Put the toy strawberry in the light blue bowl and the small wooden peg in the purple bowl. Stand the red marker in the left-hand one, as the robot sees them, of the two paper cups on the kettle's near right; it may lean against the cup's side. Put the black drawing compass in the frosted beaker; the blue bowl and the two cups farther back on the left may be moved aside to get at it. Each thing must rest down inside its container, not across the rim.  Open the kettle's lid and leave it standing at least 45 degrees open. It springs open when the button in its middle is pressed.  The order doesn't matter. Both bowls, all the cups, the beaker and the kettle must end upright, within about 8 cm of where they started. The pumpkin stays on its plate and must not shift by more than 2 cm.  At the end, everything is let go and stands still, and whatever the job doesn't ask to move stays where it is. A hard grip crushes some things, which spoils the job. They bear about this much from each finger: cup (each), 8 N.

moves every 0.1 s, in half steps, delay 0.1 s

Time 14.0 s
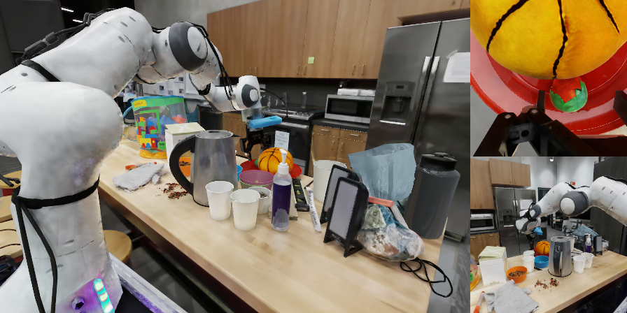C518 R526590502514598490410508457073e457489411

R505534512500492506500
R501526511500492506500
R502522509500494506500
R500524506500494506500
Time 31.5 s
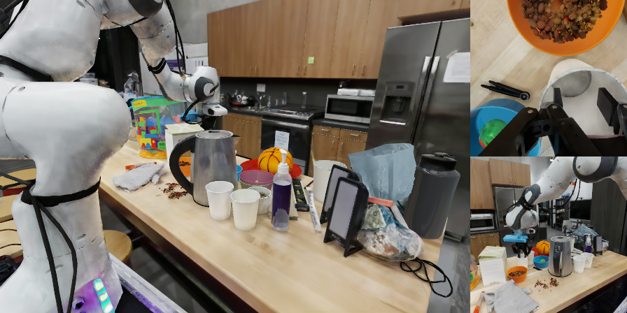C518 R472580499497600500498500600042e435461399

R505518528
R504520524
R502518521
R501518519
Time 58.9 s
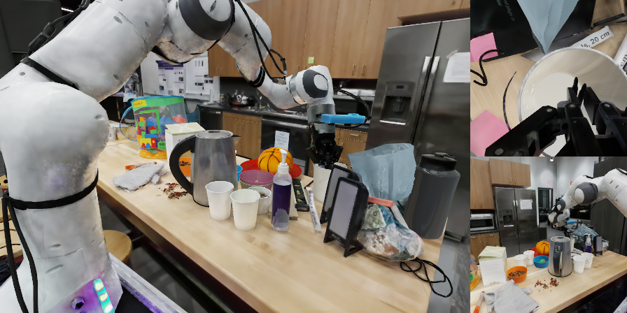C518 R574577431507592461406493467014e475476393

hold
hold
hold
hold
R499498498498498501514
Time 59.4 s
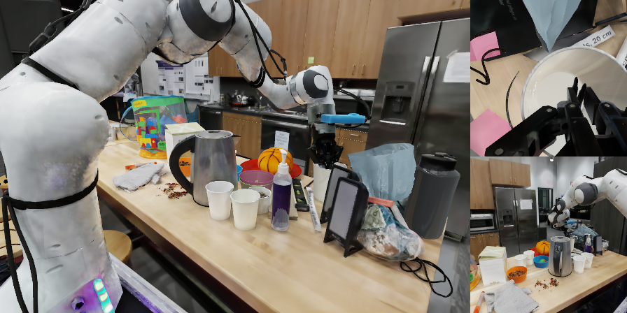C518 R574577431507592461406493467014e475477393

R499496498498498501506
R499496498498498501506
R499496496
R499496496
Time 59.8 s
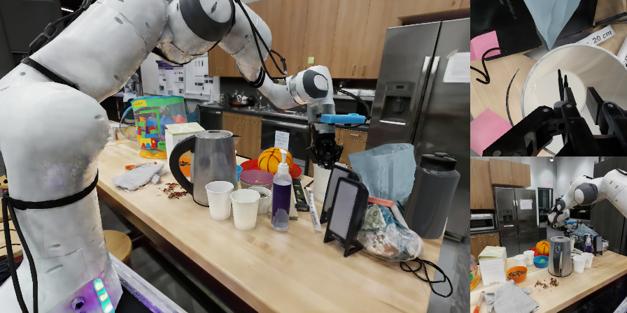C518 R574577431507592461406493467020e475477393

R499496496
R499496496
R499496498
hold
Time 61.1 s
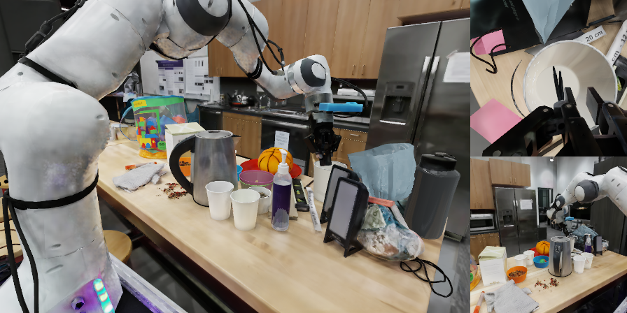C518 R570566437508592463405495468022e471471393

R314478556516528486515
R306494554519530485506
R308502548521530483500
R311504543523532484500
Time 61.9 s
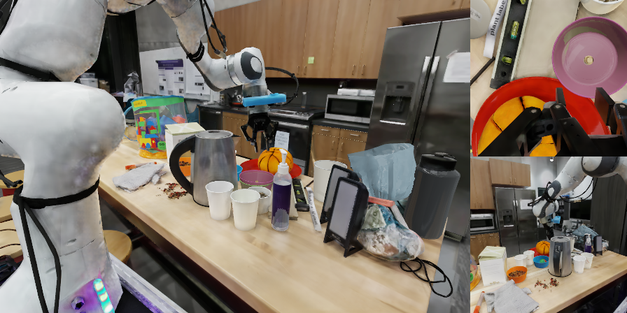C518 R518565461513596476401512494037e446452387

R316514535529536485500
R319516532532538484500e450452440
R319512522534540483500
R318508513536542483500
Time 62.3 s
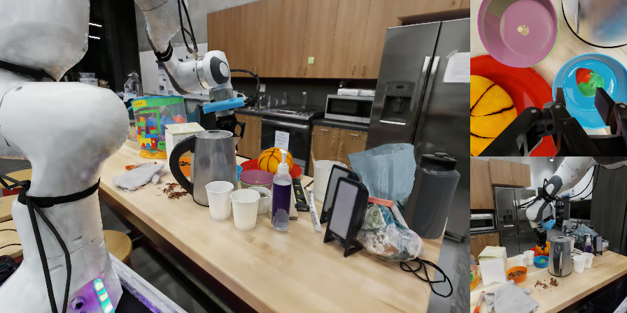C518 R487569471520597487403521514037e437447382

R315498506538544484500
R315490502540546484500
R315488502540546484500
R318490505539544486500
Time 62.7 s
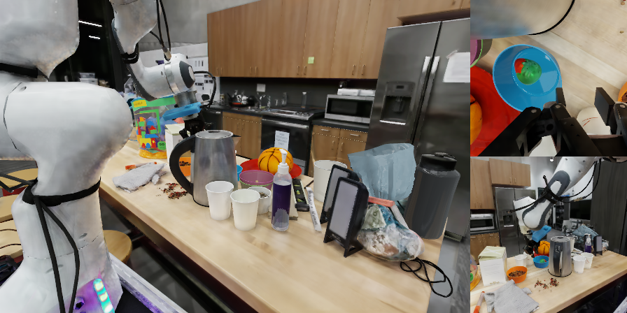C518 R463569476528596497410527534037e430444378

R320496512539542488500
R324502521538540490500
R328508529538538492500
R332514536535538493500
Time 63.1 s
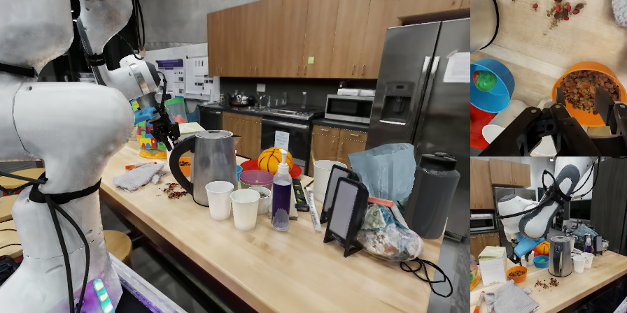C518 R431568480536593510421525556037e422443377

R335522547535536493500
R336526558533536493500
R341532561532536490500
R344534566532534490500
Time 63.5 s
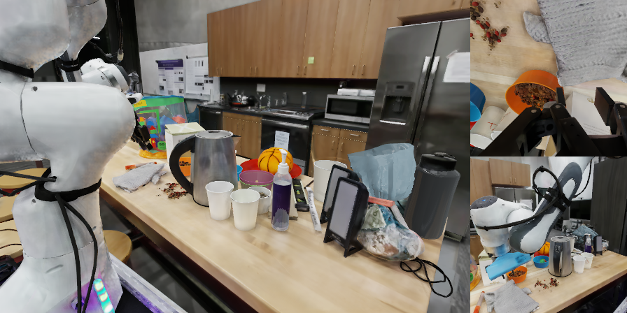C518 R405570488541589519431517570037e412448381

R359534564529532492500e422566563
R373536562527530493500e427570560
R396536558524526494500
R416534553520522495500
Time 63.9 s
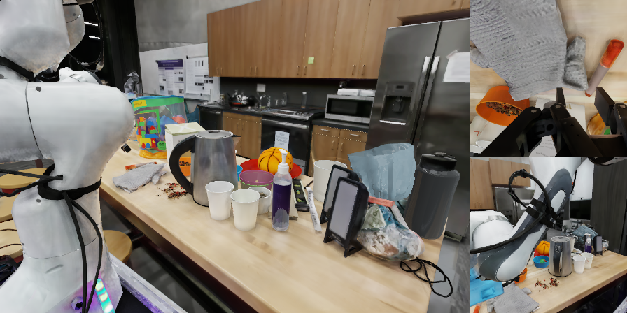C518 R387574494546585525439510579037e404455388

R442534544516518496500
R461534535513514497500
R481524522509510498500
R494516513507508498500
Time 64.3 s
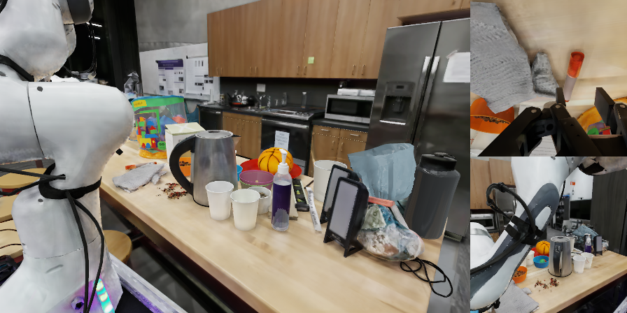C518 R379578500548583528444505583037e398461392

R501508504505506497500
R502502501502506499500
R501502496
R501504496
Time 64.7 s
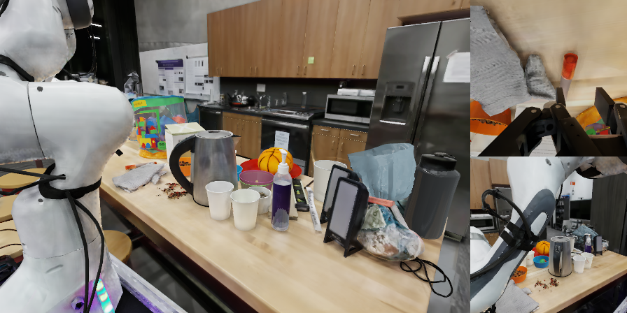C518 R379579501549583528445505583037e397463394

R502506494
R499504496
R501504496
hold
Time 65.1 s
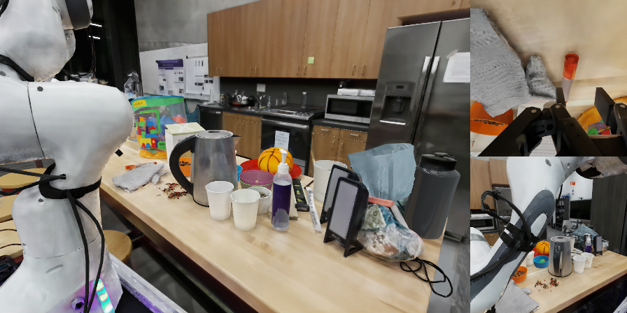C518 R379579501550582528446504584037e396463394

hold
hold
hold
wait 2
R512522508502500501500
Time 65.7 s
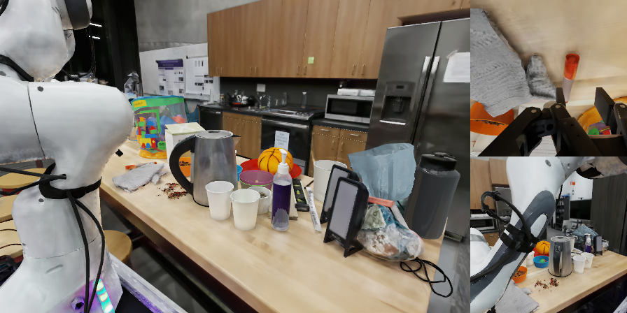C518 R379579501550582527447504584037e396464394

R526542518506502500500
R536564527508502500500
R540576534510502501500
R538572536508498500500
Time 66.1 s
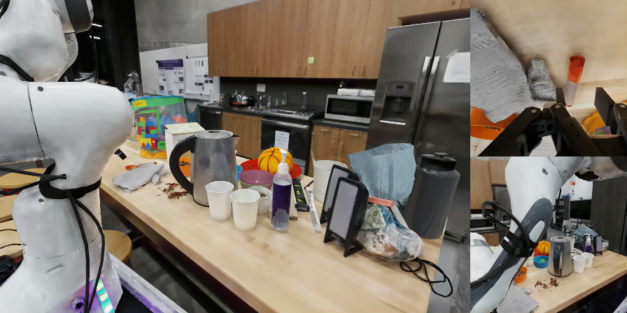C518 R384587503551581527449503586037e395467396

R532564534506498500500
R522546531506496502500
R515534529506496502500
R508520525506496502500
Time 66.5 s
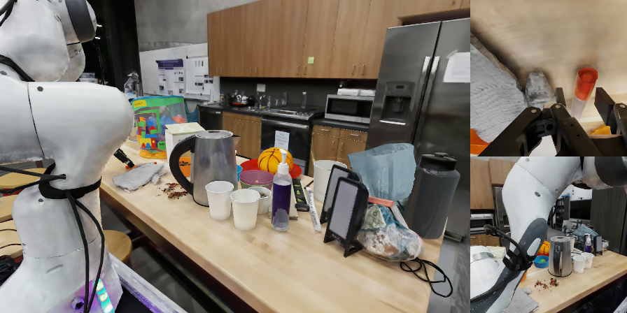C518 R389594505552581528450503586037e395471399

R502514521504496501500
R499508518504494501500
R500506516504494501500
R500504515503494503500
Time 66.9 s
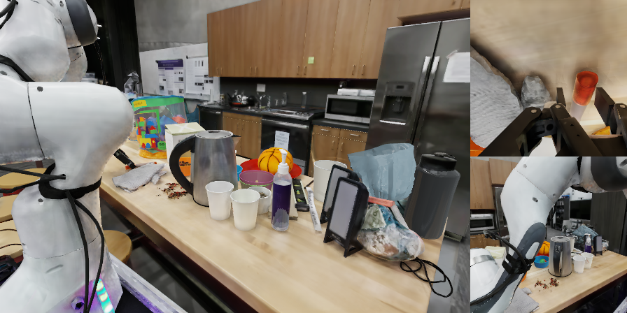C518 R389595506552581528450502586037e395472400

R500504515503496503500
R501504513503496503500
R501504513503496503500
R499506510
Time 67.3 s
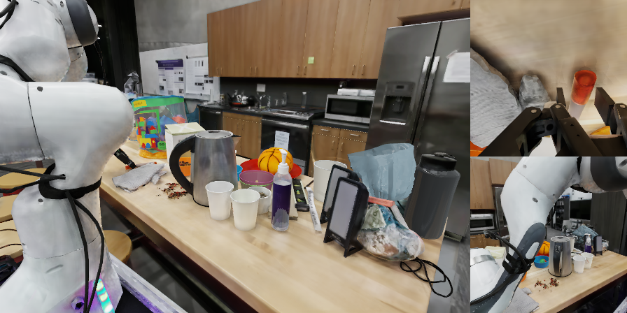C518 R389595507552581529449501586037e395472400

R498506506
R496504501
R494502498
R496500499
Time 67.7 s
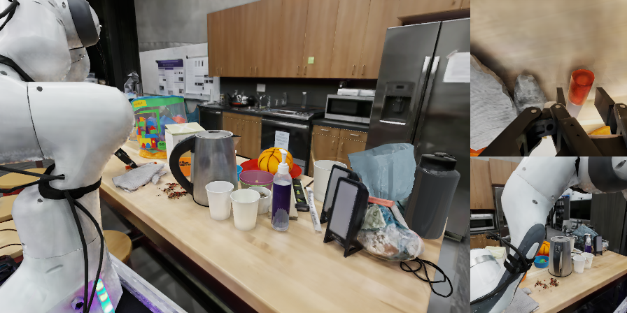C518 R389596507551581530448500586037e396473401

hold
hold
hold
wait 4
R501500498501500498463
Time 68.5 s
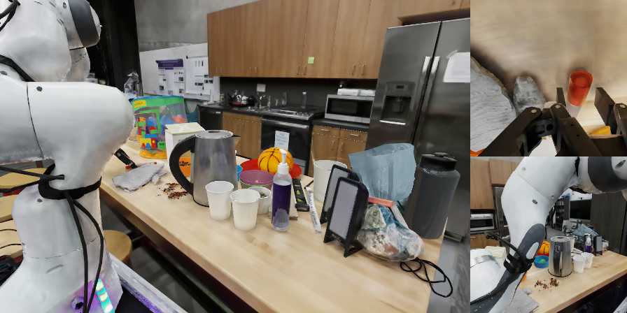C518 R389596508550581530448500586037e396473401

R501500498501500498463
R501500498500500500465
R501500498500500500475
R501500498500500500481
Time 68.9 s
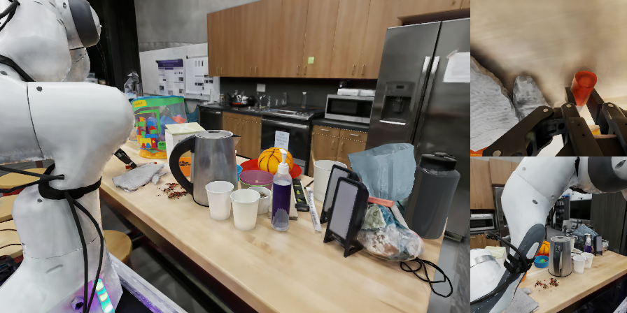C518 R389596508550581531448500585020e396473401

R501500498500500500481
R501500498500500500481
hold
R495474503
R490448507
R499412496501504504490
R513382477500508508490
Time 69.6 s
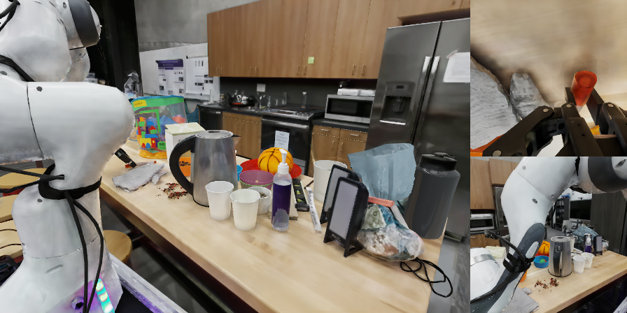C518 R388590510550580532449498586020e397469399

R541368435498516516490
R567368396495522524490
R588374365494526529490
R595378348495528532490
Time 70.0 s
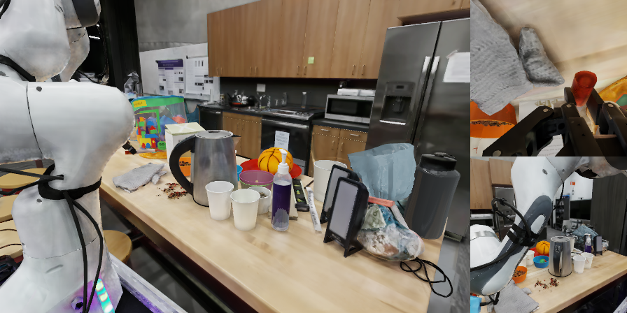C518 R397573502546584528459492591020e405456389

R593384339497528534490
R587386338498528537490
R581388338498528537490
R578388341500528537490
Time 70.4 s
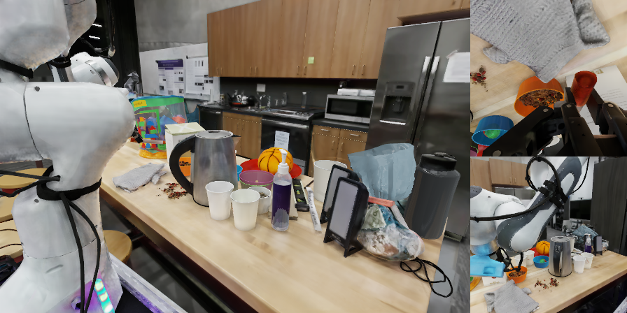C518 R409558486539590521475488596020e417443373

R577388343498528537490
R577386343498526537490
R575388343496526536490
R573390342497526539490
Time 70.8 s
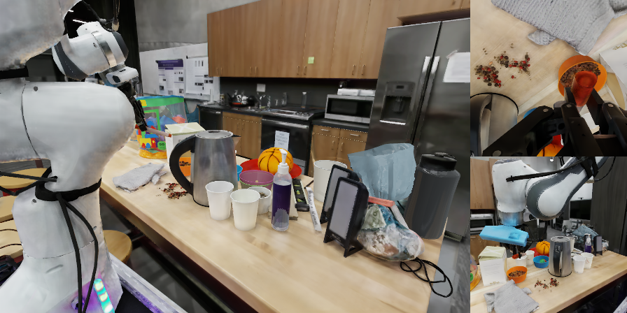C518 R421542468528595516493485599020e429436350

R572398340499524541490
R573406338500522544490
R577422337501522548490e562554285
R581438336504522553490e549570287
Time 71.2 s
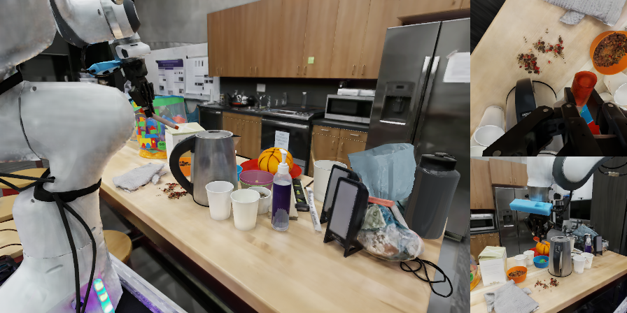C518 R437527445511599511515487598020e440438321

R592464343507520558490
R598484351508518560490
R601514368510514561490
R602534387512512561490
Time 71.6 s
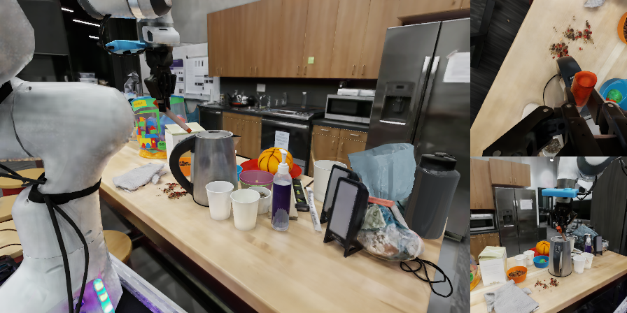C518 R454525426491599512529491595020e444445301

R598554411514510560490e508544436
R597564430513508558490e513522475
R589566448511506549490
R584566466511506543490
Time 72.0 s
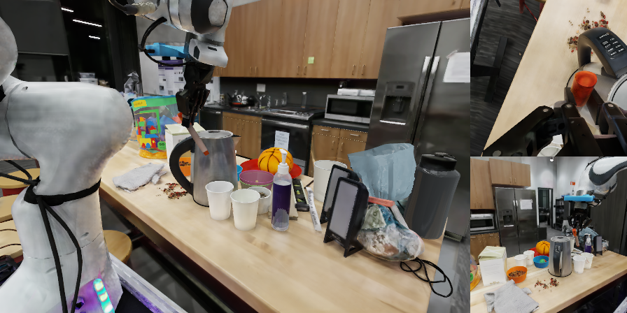C518 R471535413467593518538496592020e447451292

R571558483509504534490
R566552496507504527490
R550542508505502518490
R538534513504500514490
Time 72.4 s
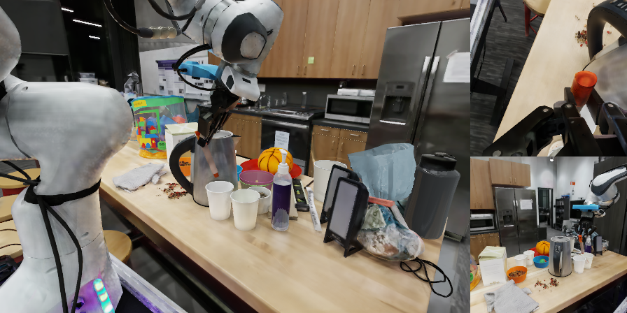C518 R480545407454586521541500591020e451451295

R526518518504500507490
R518504518505500505490e510486530
R514496516507500504490
R514492516507500504490
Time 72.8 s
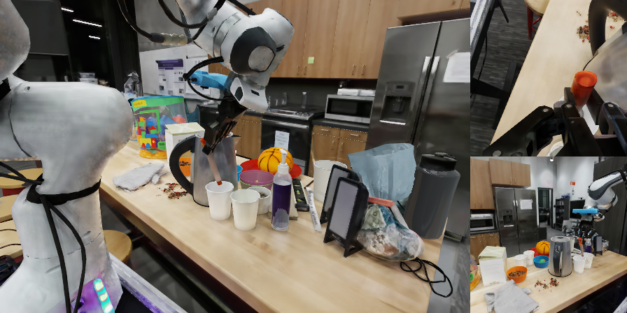C518 R481548408452585520541502591020e453450298

R515492514508500502490
R513490514508502502490
R511492511506502502490
R506496508
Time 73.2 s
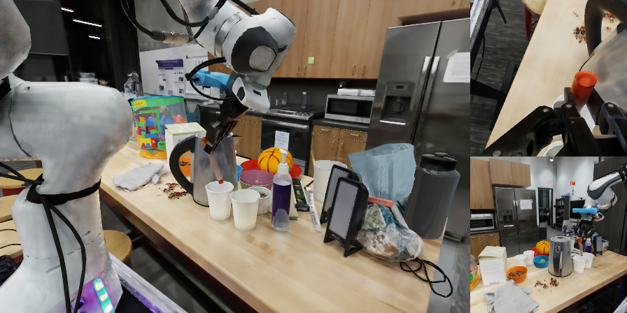C518 R483547409452585522541500591020e453449299

R503498505
hold
hold
hold
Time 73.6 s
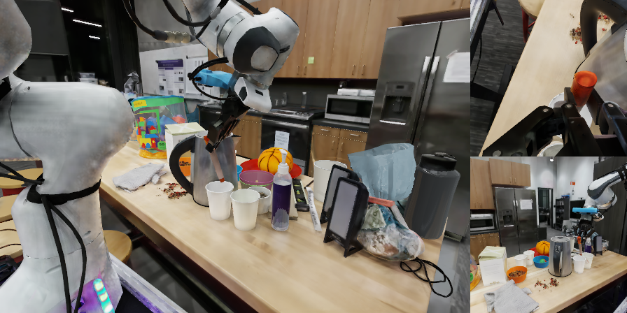C518 R483547409451584523541499591020e454449300

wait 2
R500544500
R500586500
R497610497
R491614495
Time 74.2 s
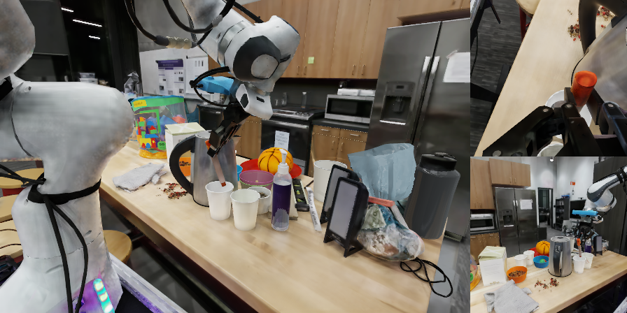C518 R484557410451584524542499591020e457448304

R491596495
R493578496
R495558496e517488544
R495544496e511490536
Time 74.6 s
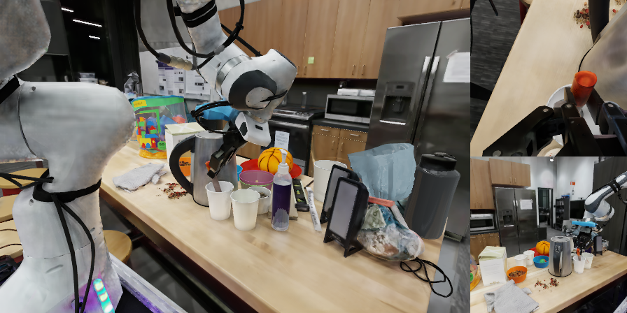C518 R484568410451584523542499591020e461447310

R495530496
R495520496
R495512496
R494508498
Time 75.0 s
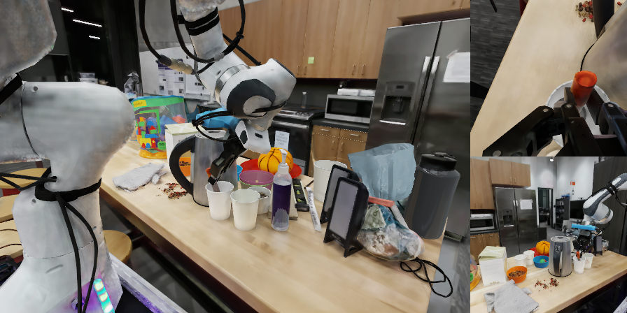C518 R484571410451585522541500591020e462446313

R494506498
R492506498
R492504498
R494504498
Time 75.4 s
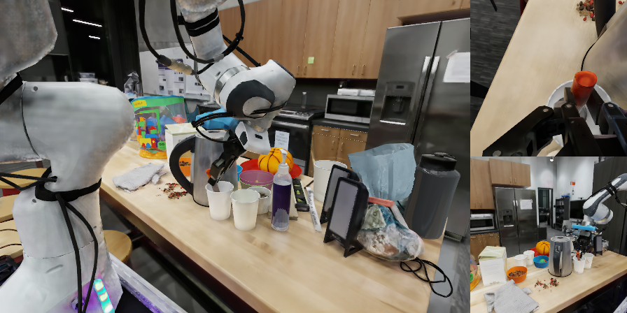C518 R483572409451584522541500591020e462446313

hold
hold
hold
hold
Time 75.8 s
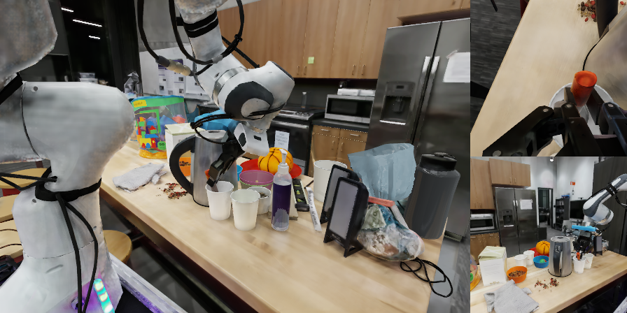C518 R483572409451584522541499591020e462446313

R500496500500500500514
R500496500500500500511
R500496500500500500511
R500496500
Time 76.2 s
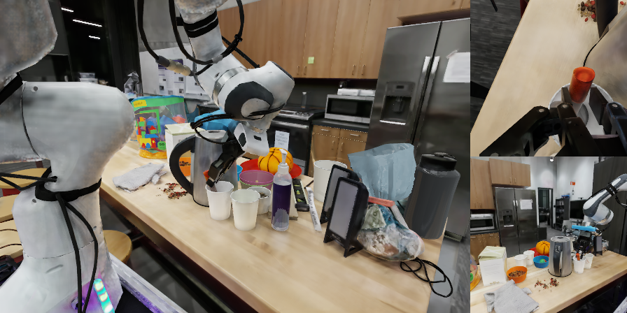C518 R483572409451584522541499591031e462446313

R500496500
R500496500
R500496500
R500496500
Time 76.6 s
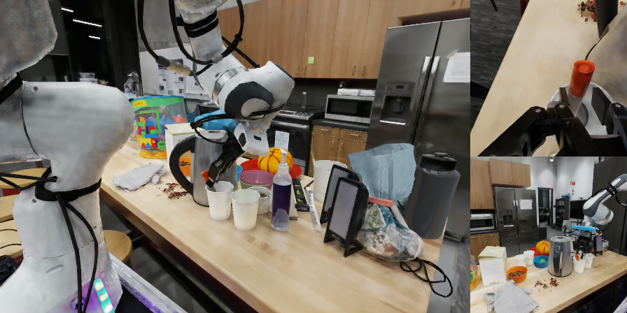C518 R483572409451584522541499591031e462446313

R500496500
hold
hold
hold
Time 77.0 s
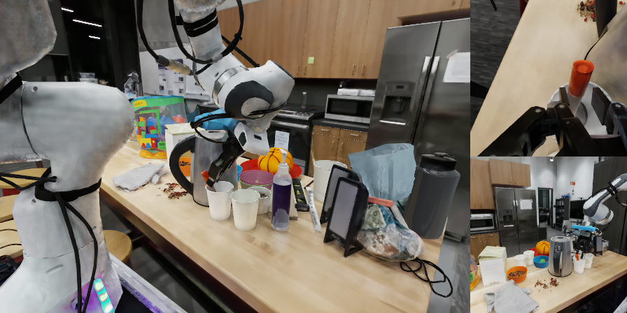C518 R483571409452585523541499591031e461446313

hold
R498472499
R498446499
R501408498499498502500
R504380499500498500500
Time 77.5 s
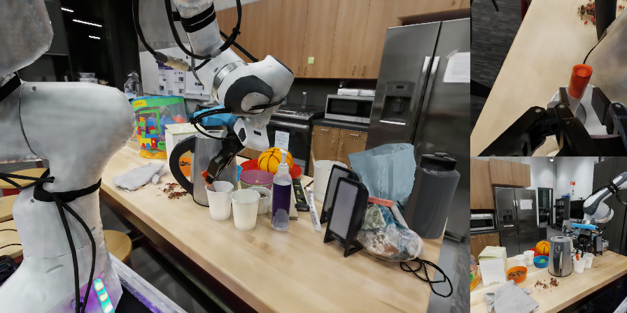C518 R483566409452585522539499592031e458446310

R512354501499488496470
R518338501499478489470
R522340525496468484472e486498492
R522346546494464484482e502486532
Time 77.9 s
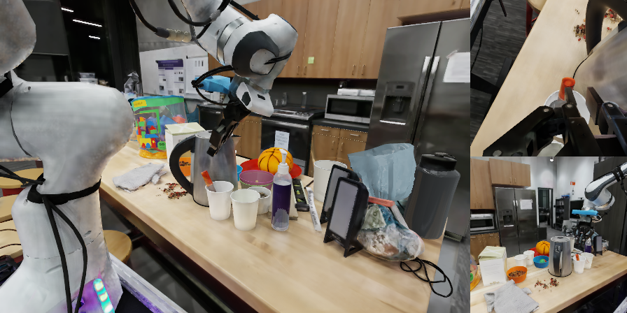C518 R485540411453586518528495596005e454446306

R515376579490464483491
R510404605488464482500
R498452618486466484500
R489488620485468486500
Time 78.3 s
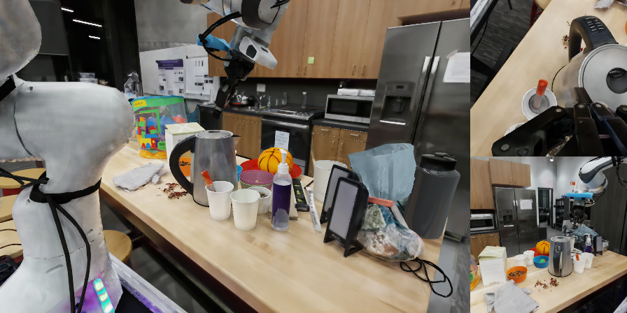C518 R485524423457589512514493599000e455444312

R486524600485472487500
R490544580485476487500
R496548551488484490500
R499546535494490492500
